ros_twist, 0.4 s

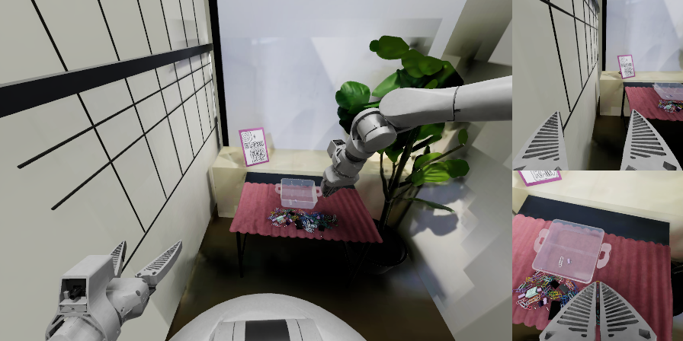R 609 -248 101, 37 4 -93, 11 -99 0, 3. L 343 262 190, 95 0 -33, -1 -100 -2, 119. Base. Camera 39 24 609, 82 -2 -57, -3 -100 -1

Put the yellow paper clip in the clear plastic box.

right_twist: {linear: {x: 0.079, y: 0.089, z: 0.011}, angular: {x: 0.00, y: -0.02, z: -0.03}}
right_gripper: {position: 0.002}
left_twist: {linear: {x: 0.000, y: 0.000, z: 0.000}, angular: {x: 0.00, y: 0.00, z: 0.00}}
left_gripper: {position: 0.119}
cmd_vel: {linear: {x: 0.000, y: 0.000}, angular: {z: 0.002}}
